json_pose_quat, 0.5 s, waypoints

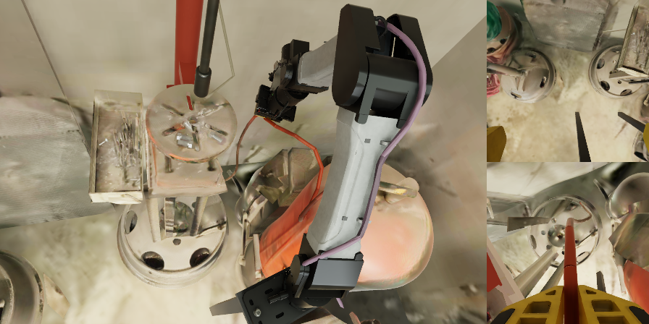R 410 -402 -89, 31 -1 -95, -53 -83 -17, 9. L 280 278 316, 47 2 -88, 2 -100 -1, 94. Camera 48 -12 567, 33 -36 -87, -42 -88 21
{"right": {"position": [0.410, -0.402, -0.089], "rotation": [0.042, -0.944, 0.288, -0.153], "gripper": 0.009}, "left": {"position": [0.280, 0.278, 0.316], "rotation": [0.006, -0.970, -0.009, -0.241], "gripper": 0.094}}

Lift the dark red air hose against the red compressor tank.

{"right": {"position": [0.287, -0.351, -0.267], "rotation": [0.048, -0.974, 0.209, 0.069], "gripper": 0.000}}
